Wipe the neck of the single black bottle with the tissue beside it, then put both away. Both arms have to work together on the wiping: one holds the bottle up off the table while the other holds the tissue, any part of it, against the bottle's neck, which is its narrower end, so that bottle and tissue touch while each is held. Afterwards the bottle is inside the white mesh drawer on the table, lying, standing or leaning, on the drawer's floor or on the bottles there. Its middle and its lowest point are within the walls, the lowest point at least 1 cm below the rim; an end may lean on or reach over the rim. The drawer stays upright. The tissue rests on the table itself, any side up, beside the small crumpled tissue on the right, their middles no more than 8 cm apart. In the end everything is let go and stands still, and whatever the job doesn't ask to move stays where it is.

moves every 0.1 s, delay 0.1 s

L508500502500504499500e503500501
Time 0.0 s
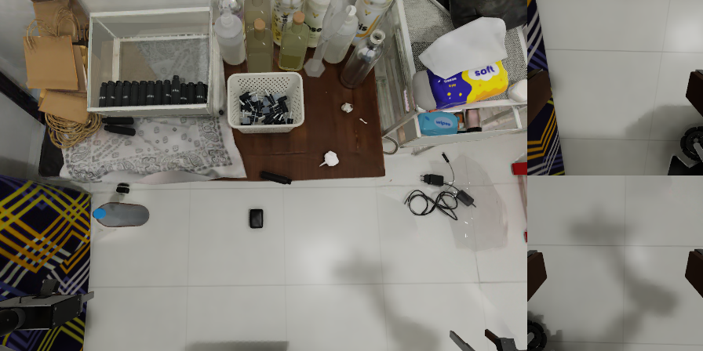C581 R618674186497596526600503502074e646676137 L384687205500600498600500502074e379674150 E500537

L529501508501514498500e510498504
L556502514503526496500e519497507
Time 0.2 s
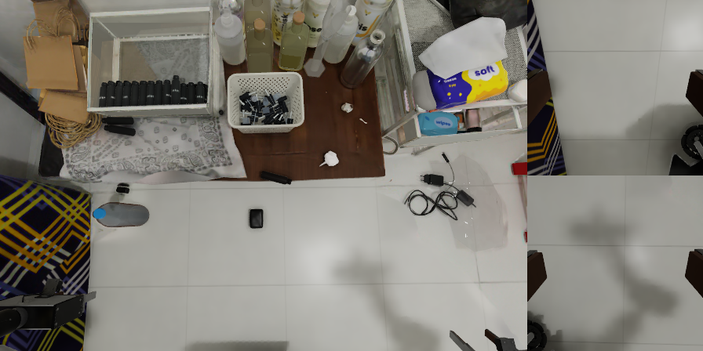C581 R618674186497596526600503502074e646676137 L387688206501600499600499496074e381674150 E500537

L581501515504537494500e527495510
L601499510504545493500e534492512
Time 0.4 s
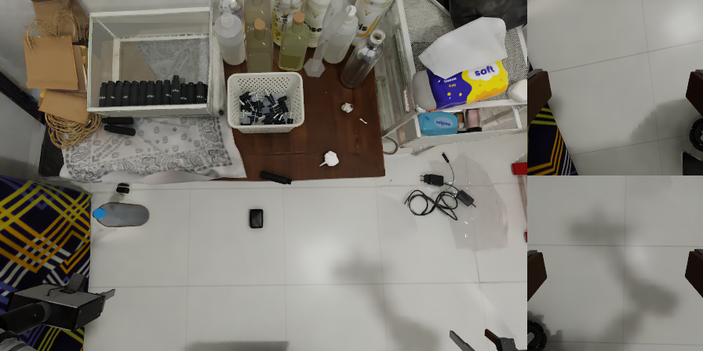C581 R618674186497596526600503502074e646676137 L402688209505600501596496472074e385673152 E500537

L616496500505550492500e539490512
L622493487506552492500e542488511
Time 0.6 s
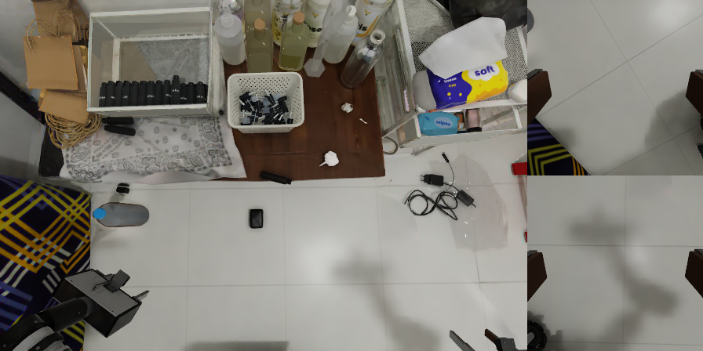C581 R618674186497596526600503502074e646676137 L433688210513599501572491431074e396670155 E500537

L620491474507552492500e542486509
L611489463507550492500e541486507
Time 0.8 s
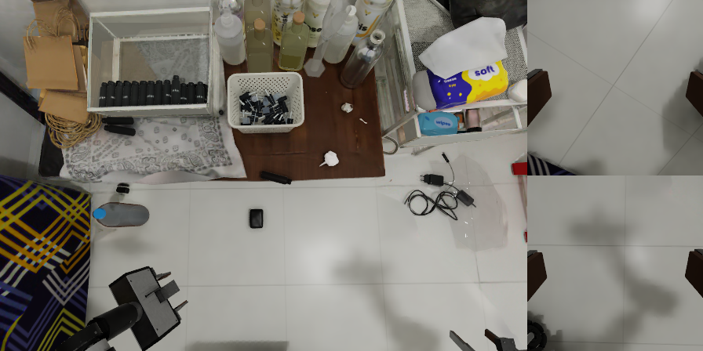C581 R618674186497596526600503502074e646676137 L453686207518598501547492412074e402668157 E500537

L595490457506544494500e537485506
L579491458505537495500e533486504
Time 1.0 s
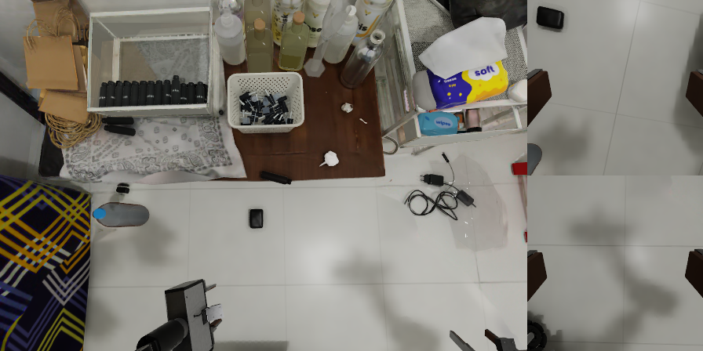C581 R618674186497596526600503502074e646676137 L477684198524597498511495401074e411665158 E500537

L555493466504527496500e524489502
L531496479502516498500e514493501
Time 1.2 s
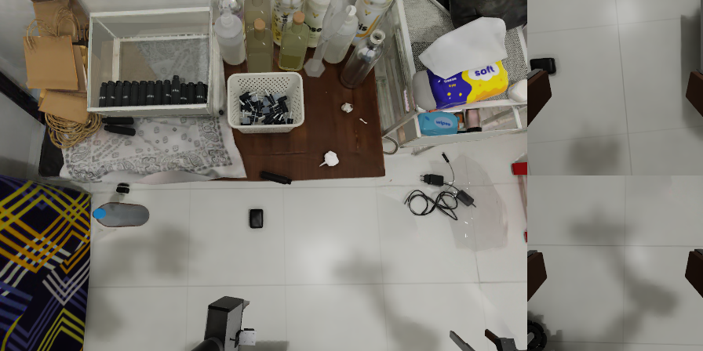C581 R618674186497596526600503502074e646676137 L492682189526596495486499401074e417663159 E500537

L510498492501506500500e505497501
L502499499
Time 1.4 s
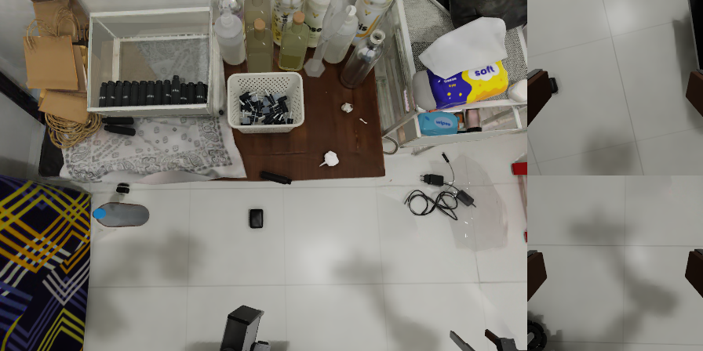C581 R618674185497596526600503502074e646676137 L498682186527596493476500403074e420661159 E500537

hold
hold
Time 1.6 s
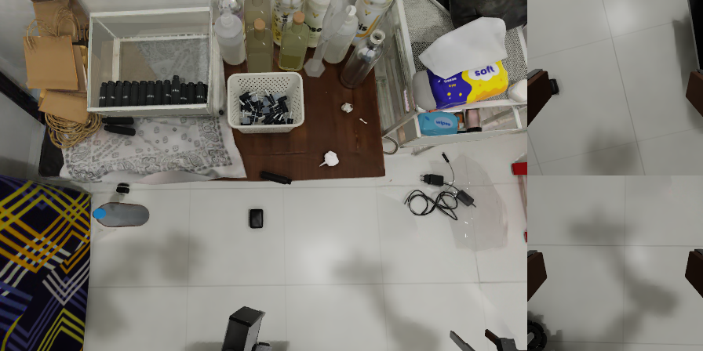C581 R618674185497596526600503501074e646676137 L498681185527596494476500403074e420661159 E500537

hold
R492502505499501501500e493501504
R468506517496504505500e473501514
R438511530493508508500e449500524
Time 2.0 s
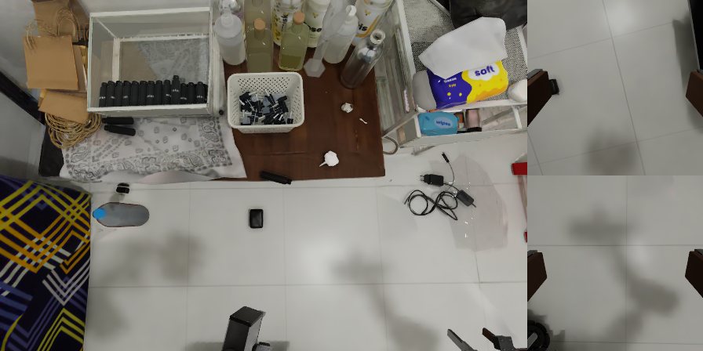C581 R615675187496597525600505499074e642676138 L498681186527596494476500403074e420661159 E500537

R411514536490509508500e429496530
R392514533489509505500e416489531
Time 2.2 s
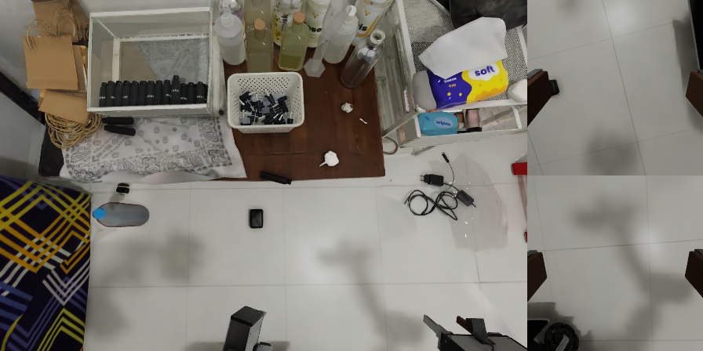C581 R600678195491598519599511491074e630676144 L498681186527596493475500403074e420661160 E500537

R386510524491509499500e412482525
R389507513493507495500e414477518
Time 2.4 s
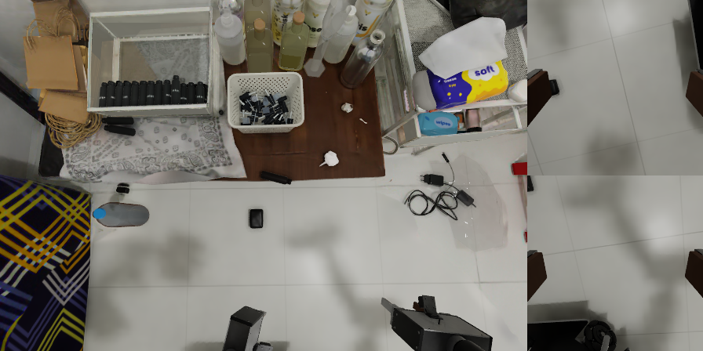C581 R576681202490599512598512482074e612673150 L498682186527596493476500403074e420661160 E500537

R403503503497505493500e425476510
R427500497500504492500e443479504
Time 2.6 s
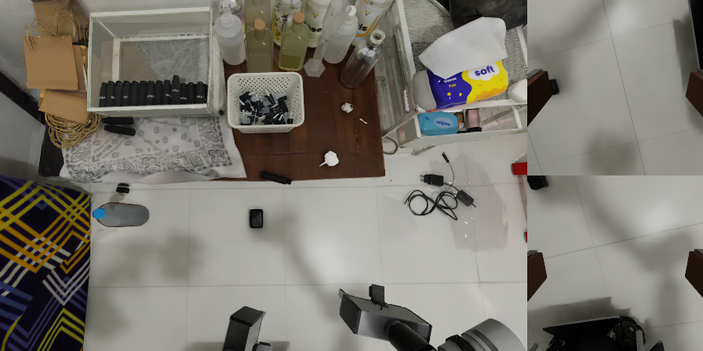C581 R553683204496600508597506476074e594668154 L498682186527596494476500403074e420661159 E500537

R456499496501502495500e465486501
R485499499e487495500
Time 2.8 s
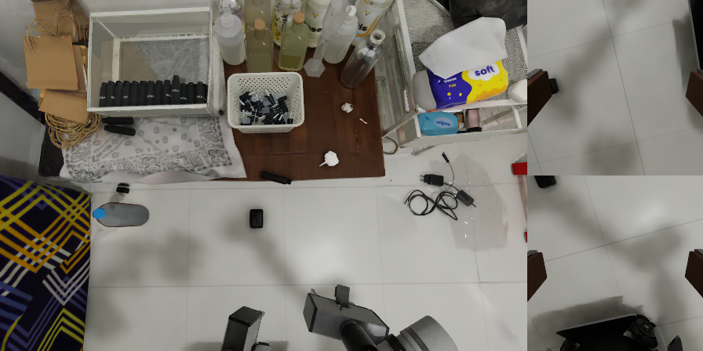C581 R539683204501600508597501474074e583665155 L498682186527596494476500403074e420661159 E500537

R498500500
hold
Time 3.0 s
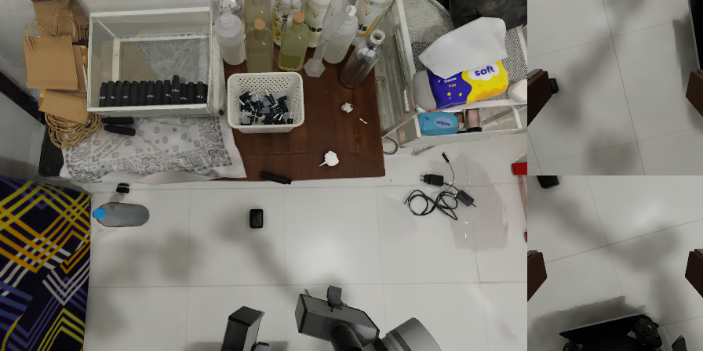C581 R536683204502600509596500474074e581664155 L498682186527596494476500403074e420661159 E500537

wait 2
B505499500
B510498500
B515498500
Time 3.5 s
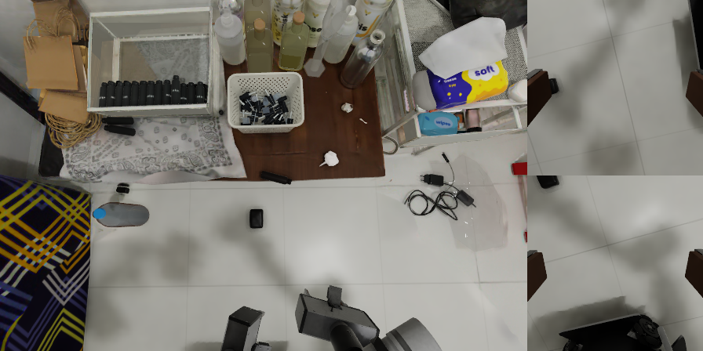C581 R536683204502600509596500474074e581664155 L498682186527596494476500403074e420661159 E500537

B518497500
B519497500
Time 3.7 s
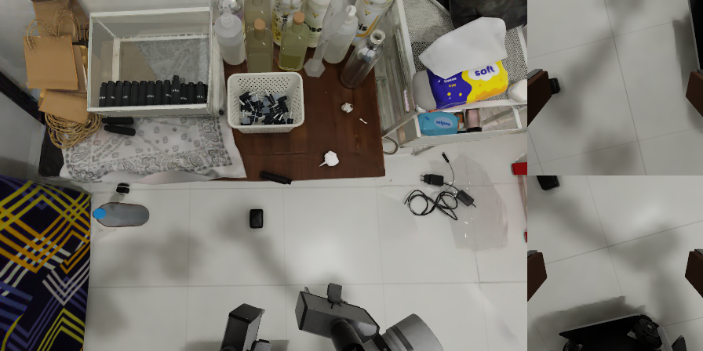C581 R537683206502600509596500474074e581664157 L498682187527596494476500403074e420661161 E500537

B520496500
B520496500
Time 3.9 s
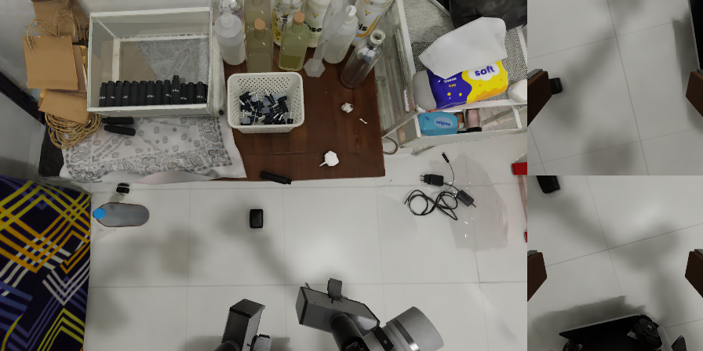C581 R537683208502600509596500474074e581664159 L498682190527596494476500403074e420661163 E500537

B520496500
B520496500
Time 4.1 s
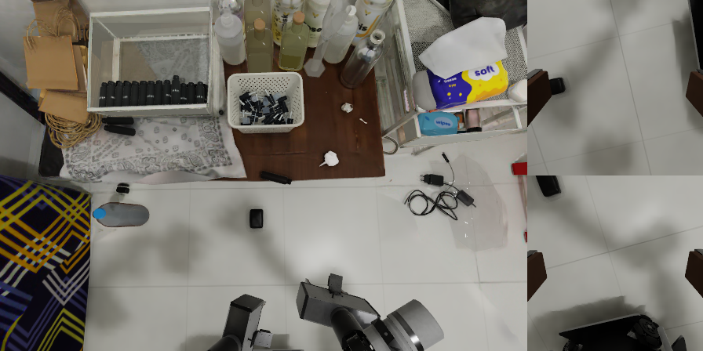C581 R537683211502600509596500474074e582664161 L498682192527596494476500403074e421661166 E500537

B520496500
B519496500
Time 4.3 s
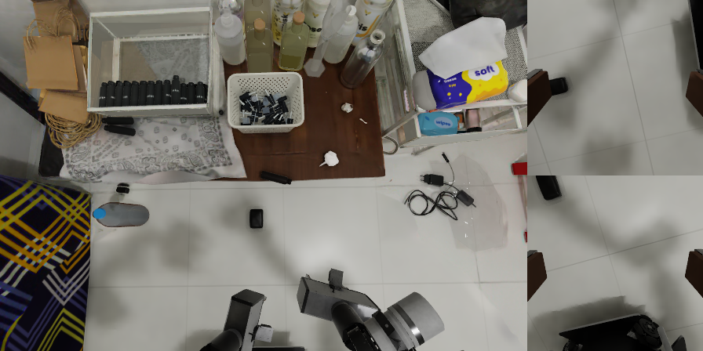C581 R538683213502600509596500474074e582664164 L499682195527596494476500403074e421661168 E500537

B519496500
B519496500
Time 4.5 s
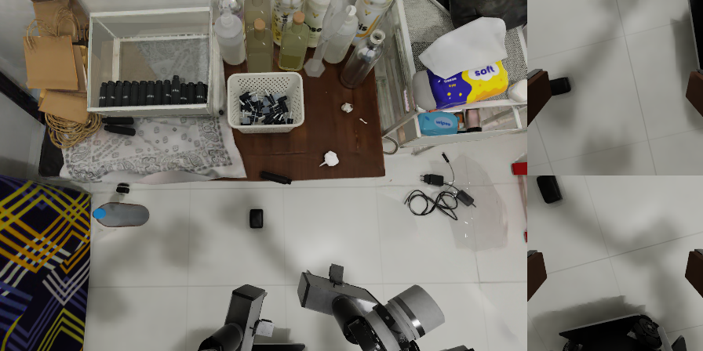C581 R538683215502600509596500474074e583664166 L499682197527596494476500403074e421661171 E500537

B520496500
B520496500
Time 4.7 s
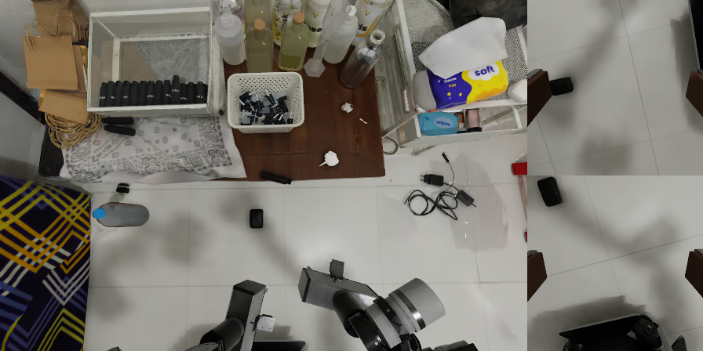C581 R538683218502600509596500474074e583664169 L500682200527596494476500403074e422661173 E500537

B520497500
B520497500
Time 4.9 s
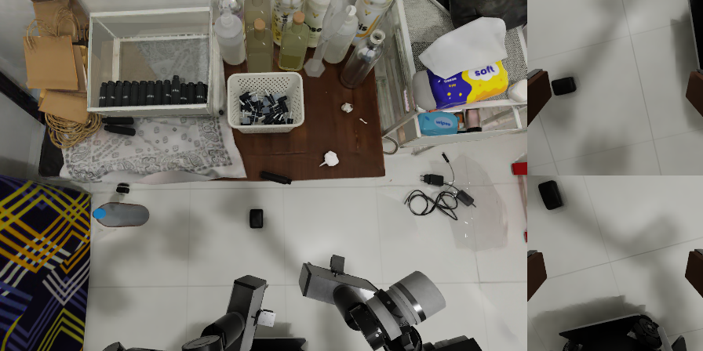C581 R539683220502600509596500474074e583664171 L500682202527596494476500403074e422661176 E500537

B520497500
B520496500
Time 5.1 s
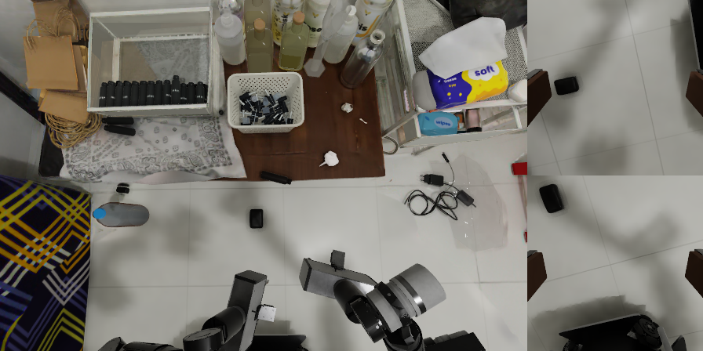C581 R539683223502600509596500474074e584664174 L500682205527596494476500403074e422661178 E500537

B520496500
B519496500
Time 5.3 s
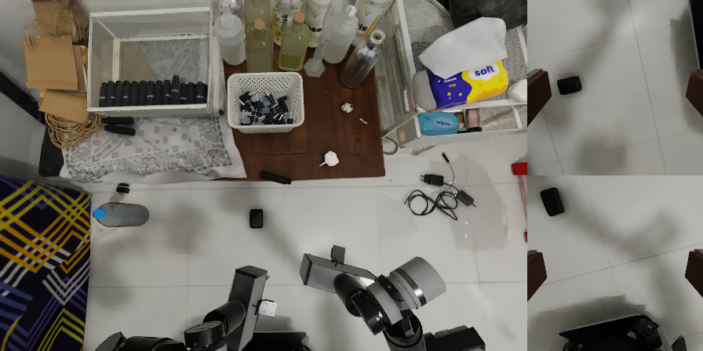C581 R539683225502600509596500474074e584664176 L501682207527596494476500403074e423661181 E500537

B519496500
B519496500
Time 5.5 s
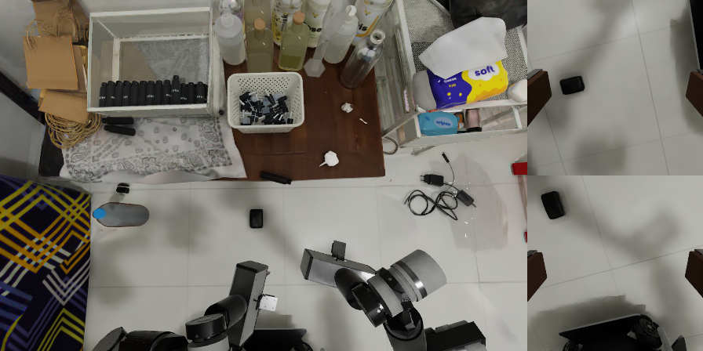C581 R540683228502600509596500474074e584664179 L501682210527596494476500403074e423661183 E500537

B519496500
B520496500
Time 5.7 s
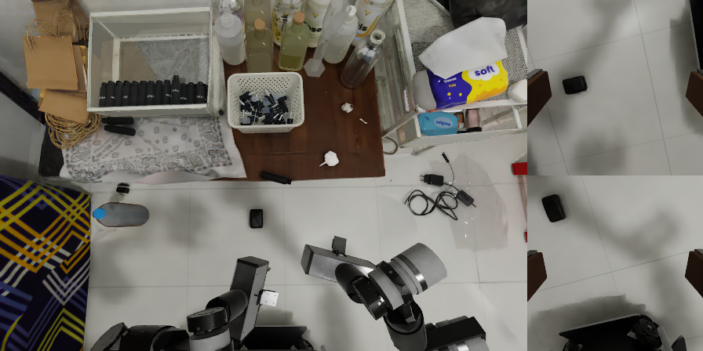C581 R540683230502600509596500474074e585664181 L501682212527596494476500403074e424661185 E500537

B520496500
B520496500
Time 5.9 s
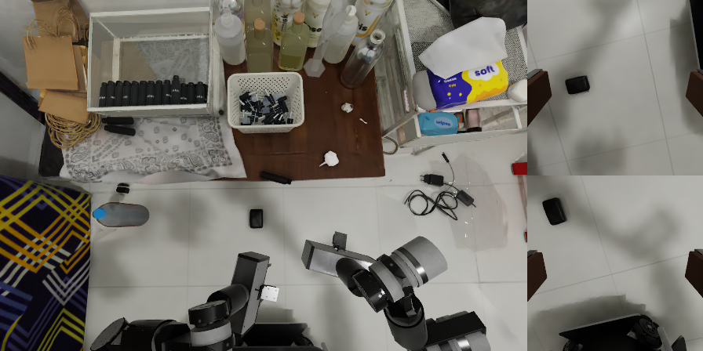C581 R541683233502600509596500474074e585664183 L502682214527596494476500403074e424661188 E500537

B520496500
B520496500
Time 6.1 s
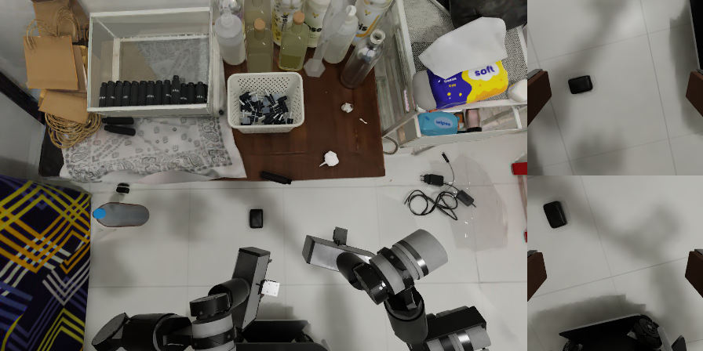C581 R541683235502600509596500474074e586664186 L502682217527596494476500403074e424661190 E500537

B520496500
B520497500
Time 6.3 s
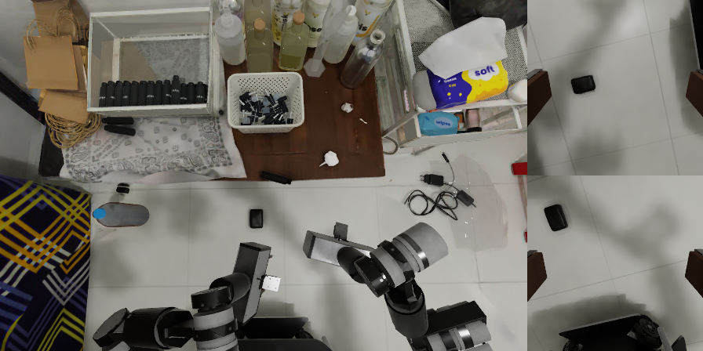C581 R542683238502600509596500474074e586664189 L503682220527596494476500403074e425661194 E500537

B520497500
B519497500
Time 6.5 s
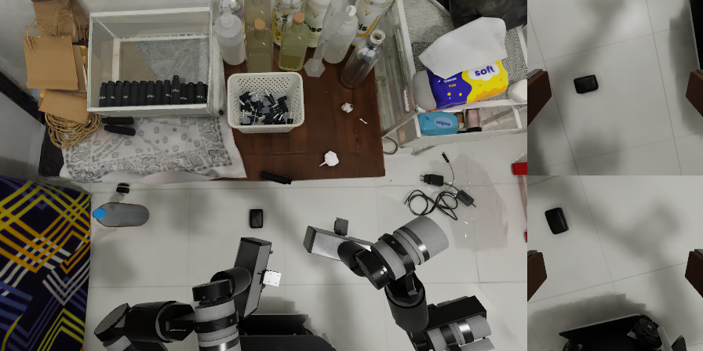C581 R542683240502600509596500474074e586664191 L503682222527596494476500403074e425661195 E500537

B519496500
B519496500
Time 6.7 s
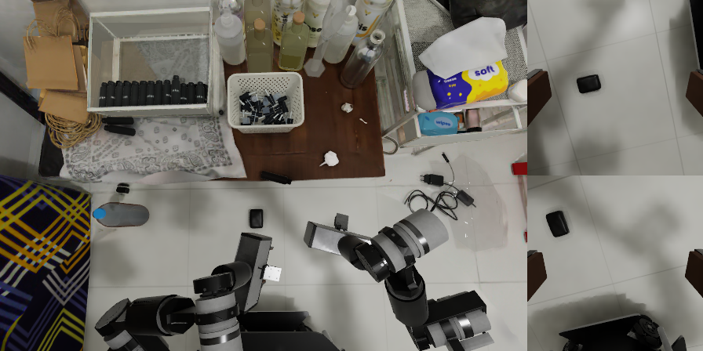C581 R542683242502600509596500474074e587664193 L503682224527596494476500403074e425661198 E500537

B520496500
B520496500
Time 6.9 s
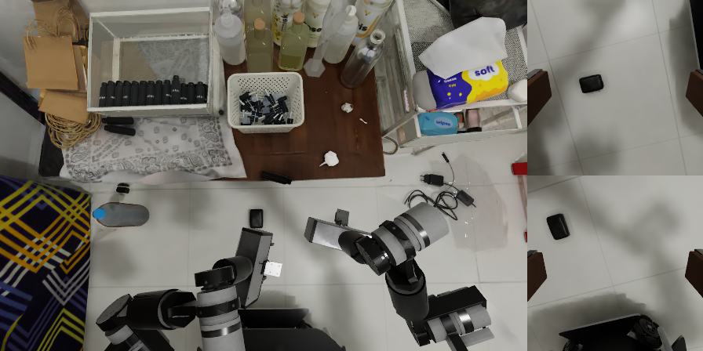C581 R543683245502600509596500474074e587664196 L504682227527596494476500403074e426661200 E500537

B520496500
B520496500
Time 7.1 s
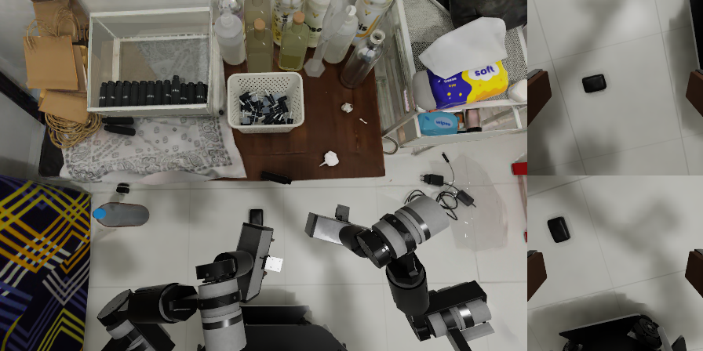C581 R543683247502600509596500474074e587664198 L504682229527596494476500403074e426661203 E500537

B520496500
B520496500
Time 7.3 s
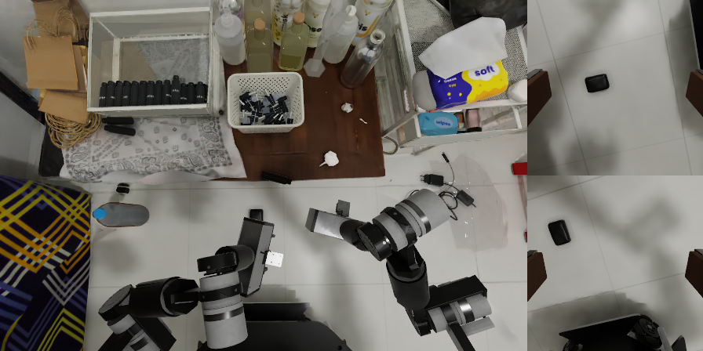C581 R543683250502600509596500474074e588664201 L505682232527596494476500403074e427661205 E500537

B520496500
B519496500
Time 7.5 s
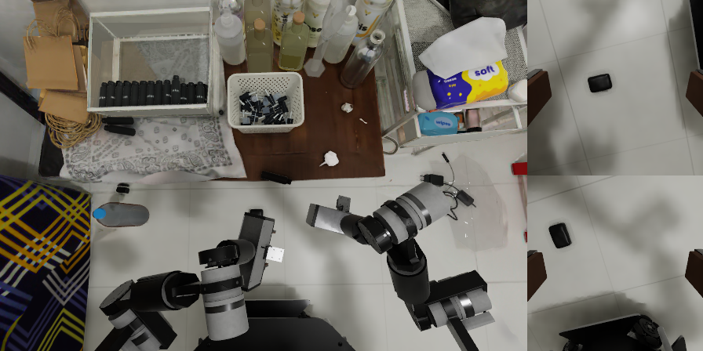C581 R544683253502600509596500474074e588664204 L505682235527596494476500403074e427661208 E500537

B519496500
B519496500
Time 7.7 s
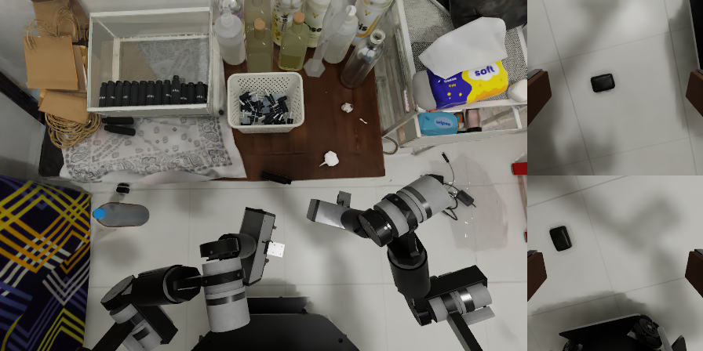C581 R544683255502600509596500474074e589664206 L505682237527596494476500403074e427661210 E500537

B520497500
B520497500
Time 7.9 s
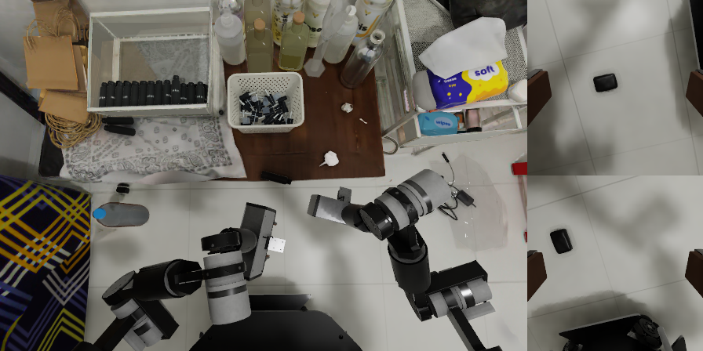C581 R545683257502600509596500474074e589664208 L506682239527596494476500403074e428661212 E500537

B520497500
B520496500
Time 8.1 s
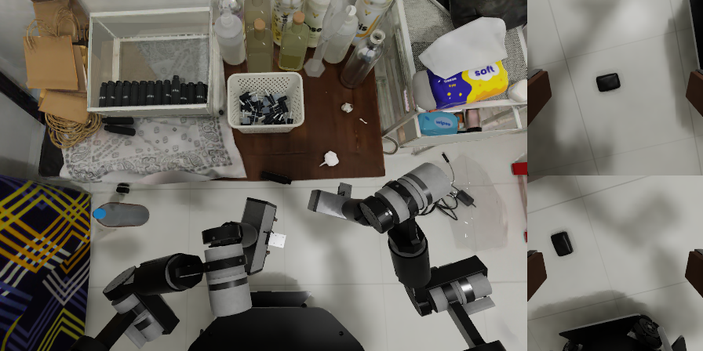C581 R545683260502600509596500474074e589664210 L506682241527596494476500403074e428661215 E500537

B520496500
B519496500
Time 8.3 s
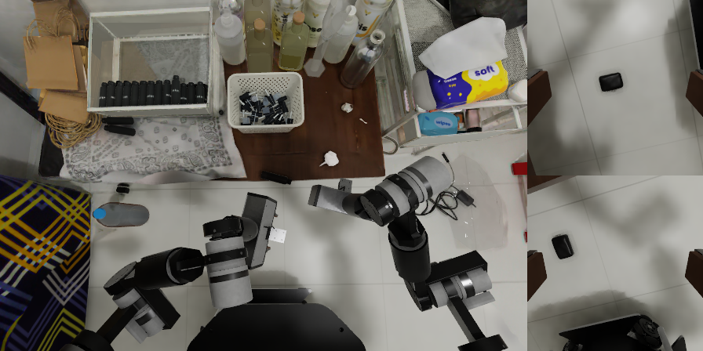C581 R545683262502600509596500474074e590664213 L506682244527596494476500403074e428661217 E500537

B519496500
B519496500
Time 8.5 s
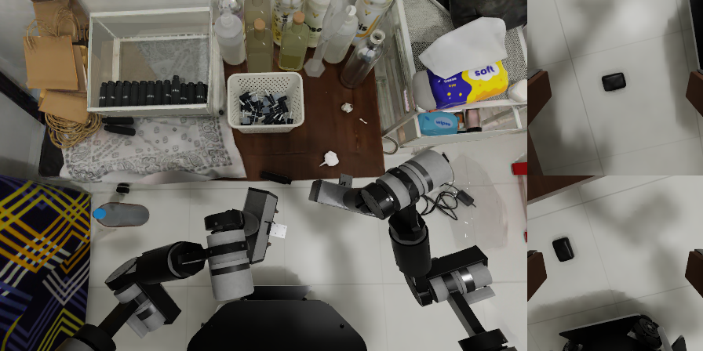C581 R546683265502600509596500474074e590664215 L507682246527596494476500403074e429661220 E500537

B520496500
B520496500
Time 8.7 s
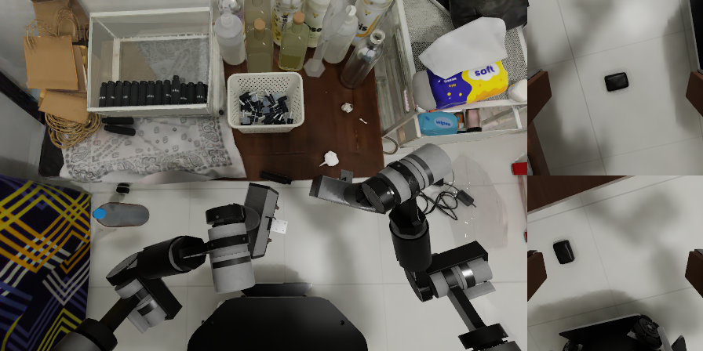C581 R546683267502600509596500474074e590664218 L507682249527596494476500403074e429661222 E500537

B520496500
B520496500
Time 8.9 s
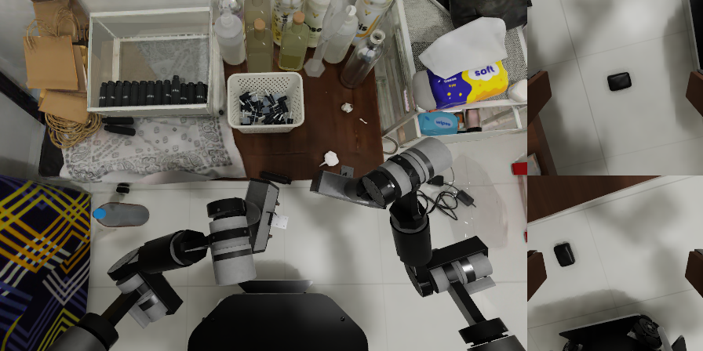C581 R546683269502600509596500474074e591664220 L508682251527596494476500403074e430661225 E500537

B520496500
B520496500
